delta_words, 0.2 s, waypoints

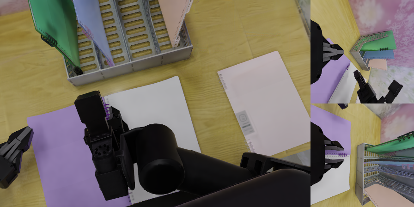R -120 735 124, -19 78 60, 95 0 30, 31. L -298 730 80, 47 37 80, 86 0 -51, 0. Camera 839, 0 98 21, 100 0 0

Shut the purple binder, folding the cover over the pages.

R left 2 up 1 near 1 tipaway 0 open 1 L left 3 tipaway 0
